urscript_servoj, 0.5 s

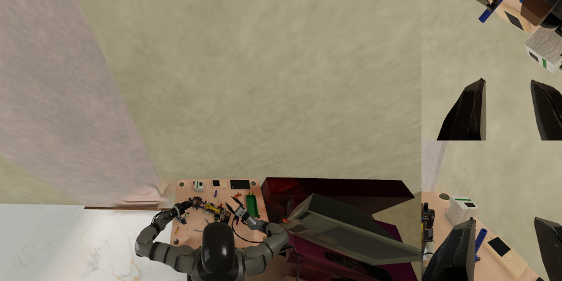R joints -54 -61 98 10 32 -56 -31, 306 -77 160, 68 73 7, 65 -64 41, 44. L joints -47 91 -79 -6 64 6 36, 299 163 125, 63 -71 -33, 38 64 -66, 33. Camera -55 50 1145, 64 0 -77, 2 -100 2
servoj([-0.9488, -1.0606, 1.7131, 0.1782, 0.5596, -0.9773, -0.5332]) # right
rq_move(114) # right
servoj([-0.8208, 1.5873, -1.3778, -0.1071, 1.1251, 0.0974, 0.6259]) # left
rq_move(150) # left

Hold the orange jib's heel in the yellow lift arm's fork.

servoj([-0.9243, -1.0831, 1.7153, -0.1079, 0.7987, -0.7521, -0.7658]) # right
rq_move(113) # right
rq_move(147) # left
